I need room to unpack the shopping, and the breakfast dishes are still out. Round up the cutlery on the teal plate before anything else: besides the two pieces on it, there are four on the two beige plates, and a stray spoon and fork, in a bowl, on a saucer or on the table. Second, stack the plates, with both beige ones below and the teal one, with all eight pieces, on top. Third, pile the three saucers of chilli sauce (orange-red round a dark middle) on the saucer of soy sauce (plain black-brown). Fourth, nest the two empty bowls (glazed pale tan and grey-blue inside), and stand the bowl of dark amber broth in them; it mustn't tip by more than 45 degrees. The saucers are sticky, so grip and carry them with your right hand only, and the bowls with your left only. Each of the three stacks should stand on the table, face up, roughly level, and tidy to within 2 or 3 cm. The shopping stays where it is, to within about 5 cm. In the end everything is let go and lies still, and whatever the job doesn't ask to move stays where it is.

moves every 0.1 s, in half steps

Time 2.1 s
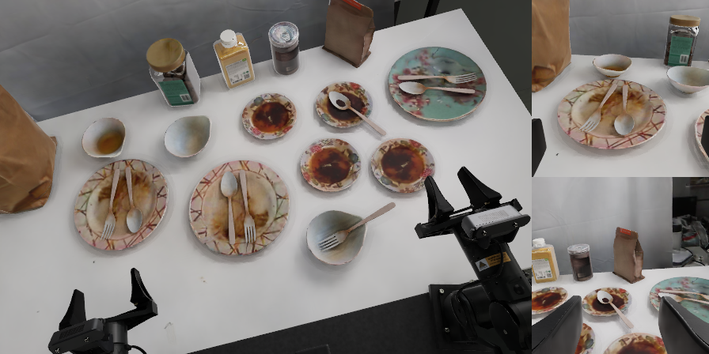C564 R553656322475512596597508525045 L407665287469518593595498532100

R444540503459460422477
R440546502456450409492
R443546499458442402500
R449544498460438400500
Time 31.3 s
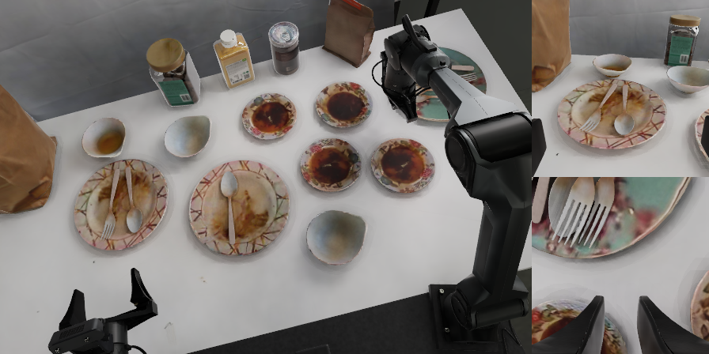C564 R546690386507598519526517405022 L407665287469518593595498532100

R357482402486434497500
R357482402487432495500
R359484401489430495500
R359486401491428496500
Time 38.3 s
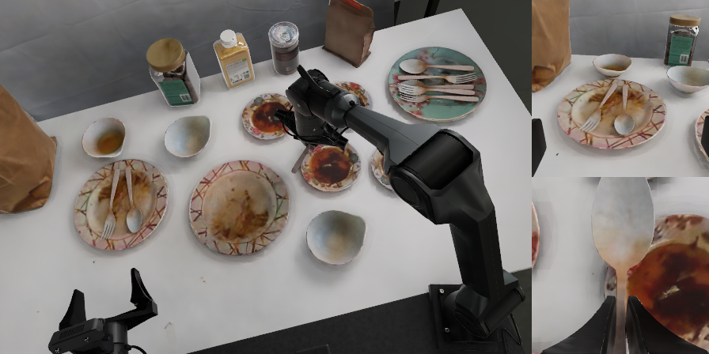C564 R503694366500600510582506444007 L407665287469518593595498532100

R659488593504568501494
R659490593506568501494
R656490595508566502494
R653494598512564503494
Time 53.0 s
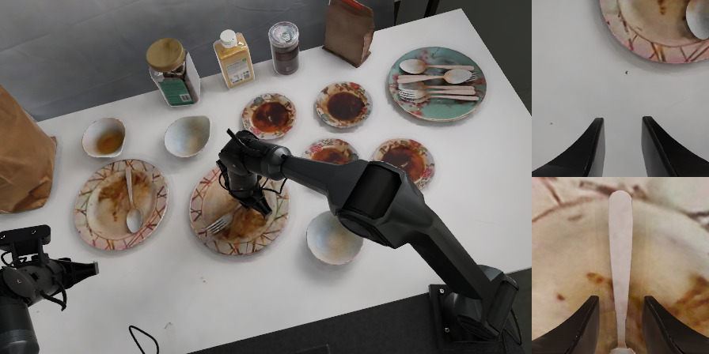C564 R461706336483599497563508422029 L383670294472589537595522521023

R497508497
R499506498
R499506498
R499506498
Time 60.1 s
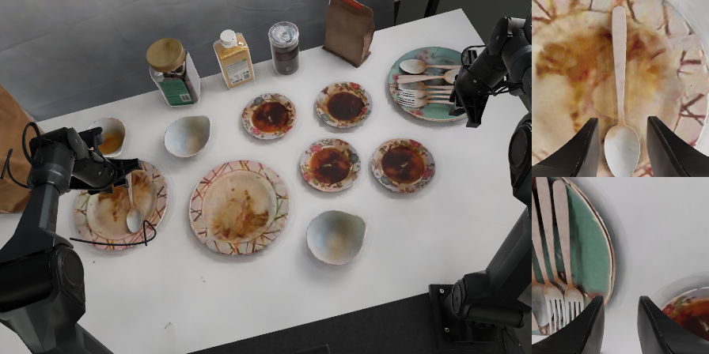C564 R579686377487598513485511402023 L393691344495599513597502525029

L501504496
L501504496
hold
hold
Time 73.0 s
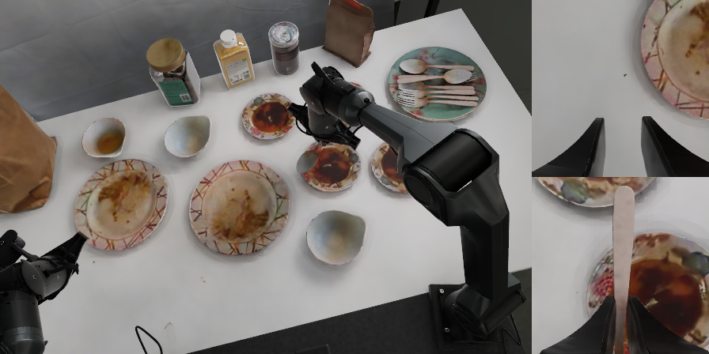C564 R507693365500599512580507440008 L382670293467589532562495578022

R657486585504560501493
R657486585508560502493
R656488587510558502493
R655490592512556503493
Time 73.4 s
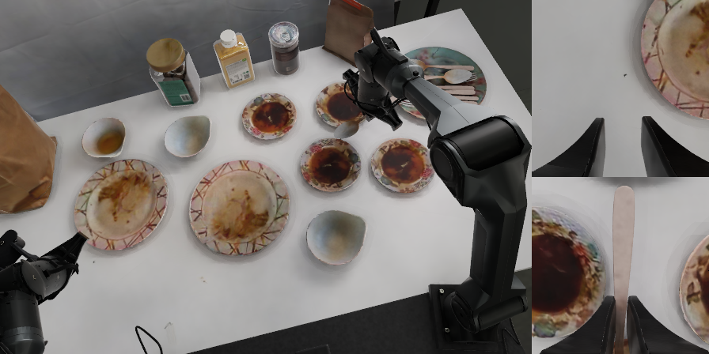C564 R537692381505599514551510415008 L382670293467589532562495578022

R654496594512556503493
R654500594514554503493
R655502592514552503493
R649508589516546502493
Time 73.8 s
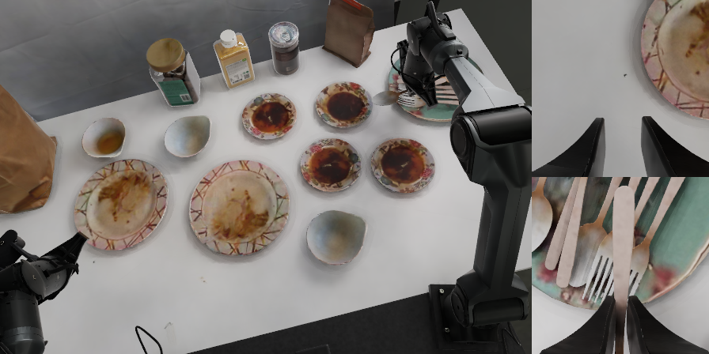C564 R561693395508598518525516405008 L382670293467589532562495578022

R646514586516542502493
R617530569510532500493
R591540557506524499493
R550542532502514500493
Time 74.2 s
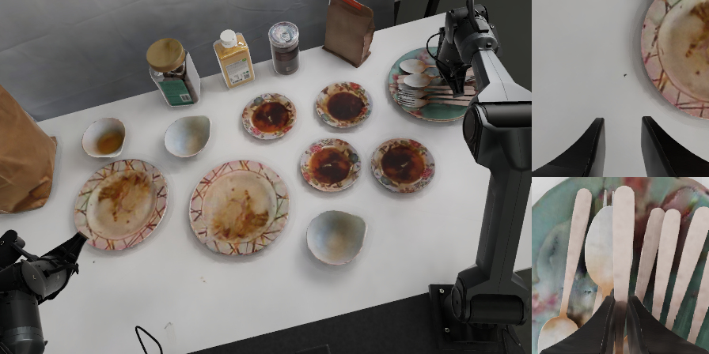C564 R584700408513597522503522403008 L382670293467589532562495578022

R519536515
R503518507
R496502509
R494498507
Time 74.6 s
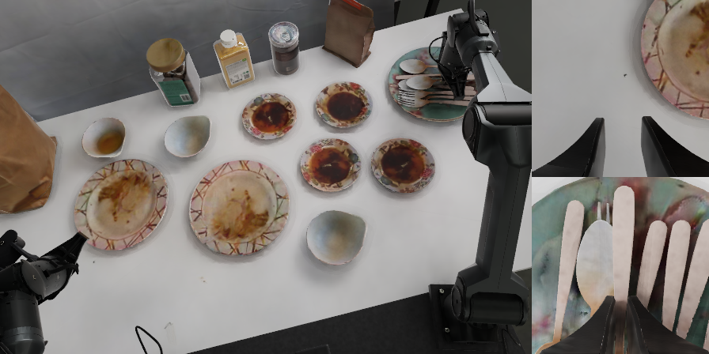C564 R586703409513597522501522402008 L382670293467589532562495578022

R495498505
R495498505
R493498504
R495498505
R497498503
R497498503
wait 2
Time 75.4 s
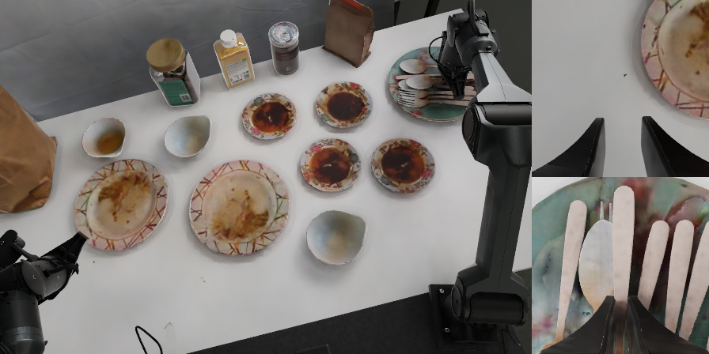C564 R586703409513597522501522402008 L382670293467589532562495578022

hold
hold
hold
hold
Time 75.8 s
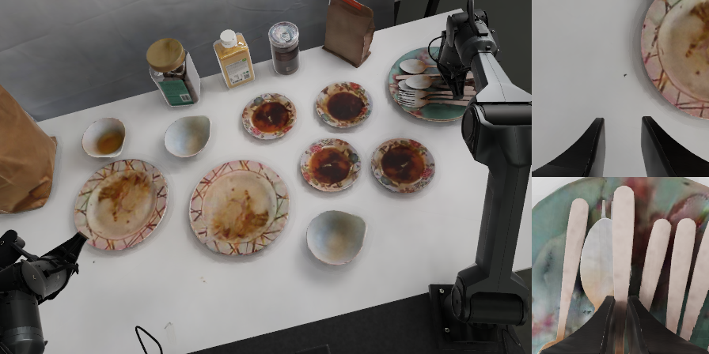C564 R586703410513597522502522403008 L382670293467589532562495578022

hold
hold
hold
hold
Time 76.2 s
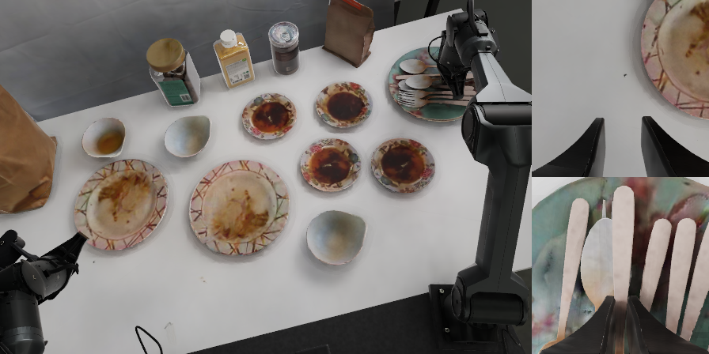C564 R586703410513597522502522403008 L382670293467589532562495578022

hold
hold
R500498498500500500516 L501504504499508504540
R500498498500500500516 L504508507498516508540
R500484498500500500512 L506514516497536522540
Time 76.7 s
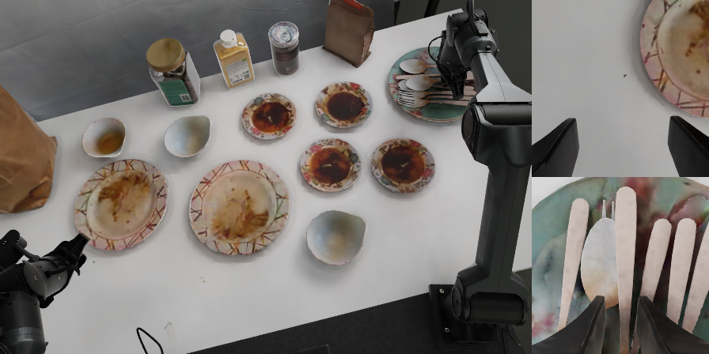C564 R586703410513597522502522403022 L382671293466588533565497576063

R499468496 L509520523498554534533
R496436481502498499500 L509522531496574550520
R494406466506498499500 L510524535496586561507
R490404432504498501500 L510522537496592569500
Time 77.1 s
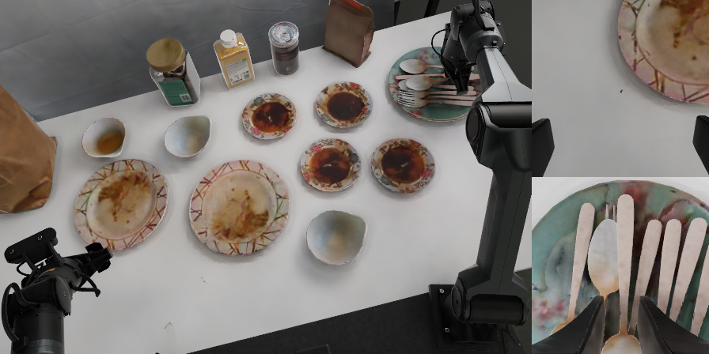C564 R585694407513596524502524403022 L384676298460579545587518545090

R488422403498498500500 L512520538496594575500
R490454411 L513518540494594579500
R491476434496498501500 L515516541493594581500
R495488468 L517518541491592580500
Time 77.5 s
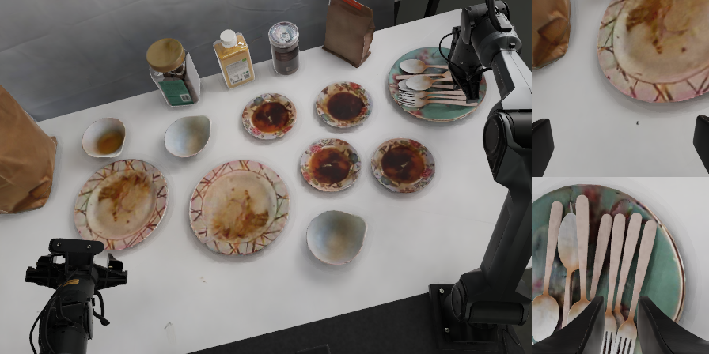C564 R584685394513597522502522402022 L387679303458563565582557498090

R497494485 L519524542489590580500
R499496494 L519532542489590580500
R499498496 L517534541491588580500
R499496496 L515538541498580567500
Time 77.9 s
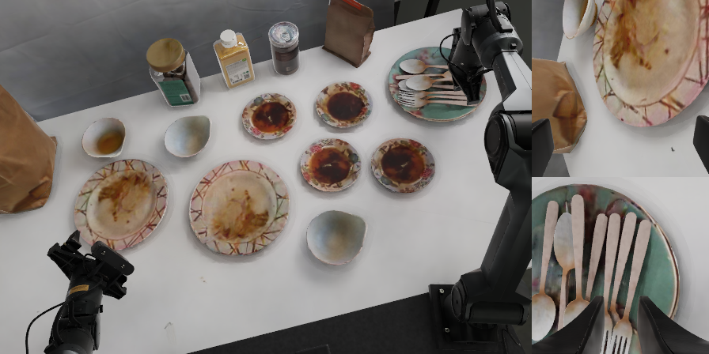C564 R584685393513597521502521402022 L390685309470552580541583461090

R499496496 L517540541501576558500
R499496498 L514536534503556538500
L512532526505540524500
L506518516504522511500
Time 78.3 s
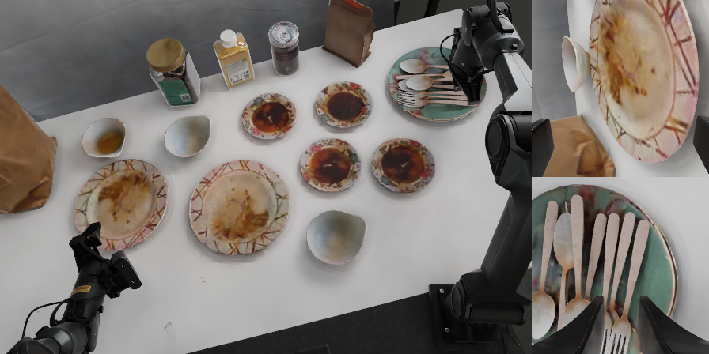C564 R583685392513597522502522402022 L393692313486547587509588454090

L500508510503510505500
L499502506
L499502504
L499502504
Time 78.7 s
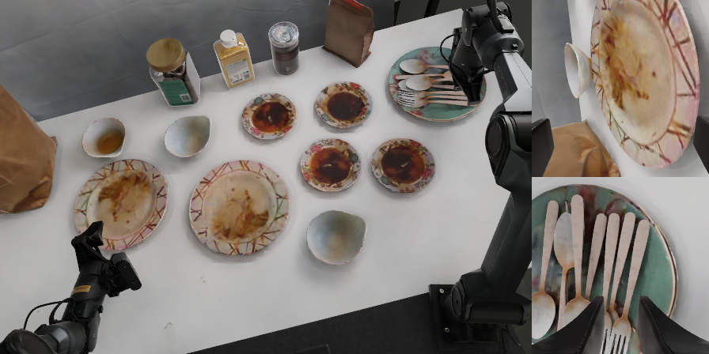C564 R583685392513597522503522402022 L393692314488546588507589455090

L499502504
hold
hold
hold
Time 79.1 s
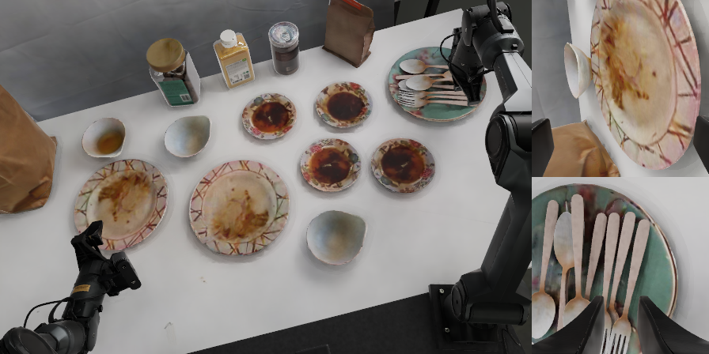C564 R583685392512597522503522402022 L393692314488546588507589455090

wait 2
L501508502
L501516502
L500528508
L501538513
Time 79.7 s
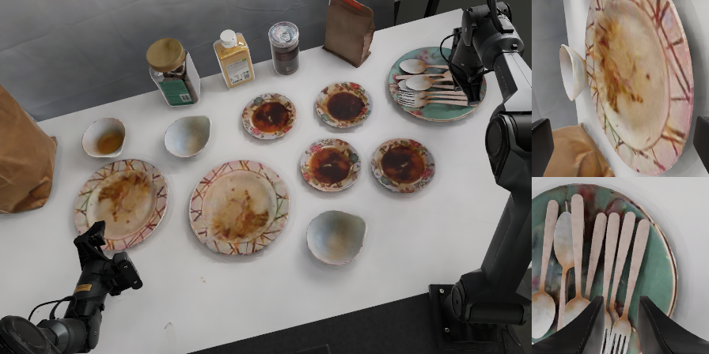C564 R583685392512597522503522402022 L393695315489546588507589455090

L499530522
L497518530
L494506534
L492502533
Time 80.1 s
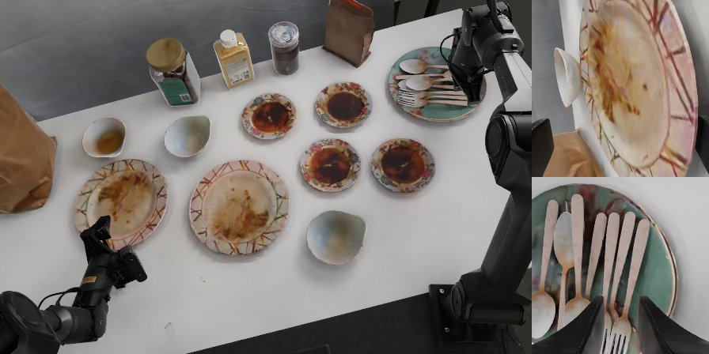C564 R583685392512597522503522402023 L393698320489545589506589455090

L494502525
L496506518
L498506510
L497504503
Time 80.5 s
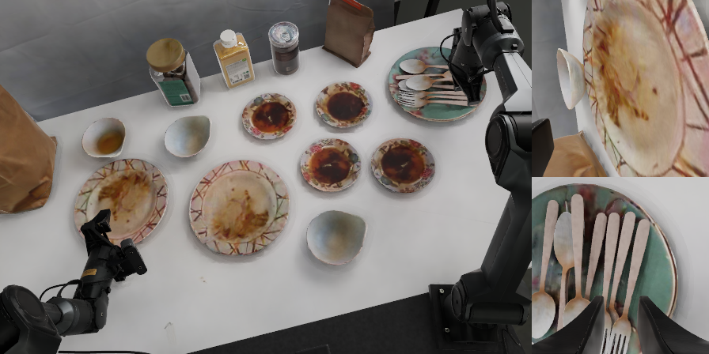C564 R583685392512597522503522402023 L392699323489545589506589456090

hold
hold
hold
hold
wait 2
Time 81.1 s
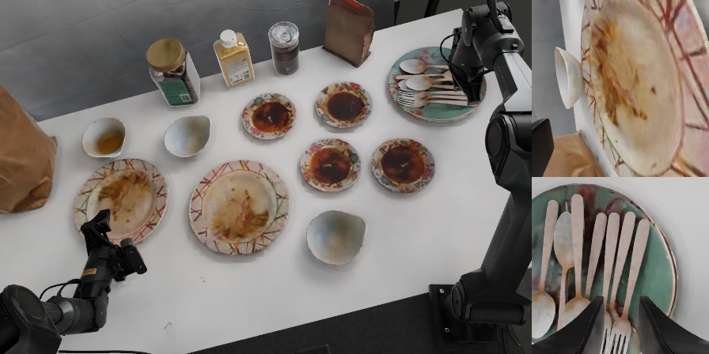C564 R583685392512597522503522402023 L392699323488546588507589455090

hold
hold
hold
hold
L500500500500502500460
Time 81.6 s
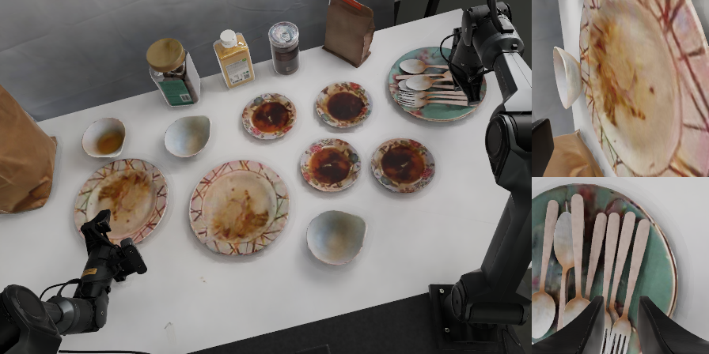C564 R583685392512597522503522402023 L392699323488546588507589455090

L500500500500502500460
L500498500500502500460
L501496502501502502460
L501496502501500502460
